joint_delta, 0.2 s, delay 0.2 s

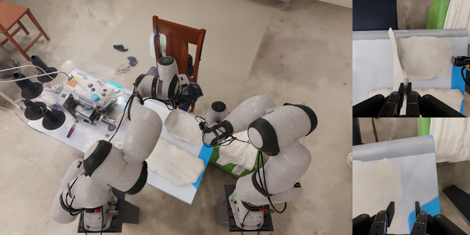R joints 2 12 21 -153 -9 165 62, 378 -217 43, 1 4 -100, -54 -84 -4, 38. L joints 78 -41 -103 -103 -48 107 15, 462 -17 250, -5 -9 -100, -46 -88 10, 9. Camera -145 -40 1288, 46 1 -89, -1 -100 -2

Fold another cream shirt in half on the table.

R445359535408664464316499 L503445449556476509417491
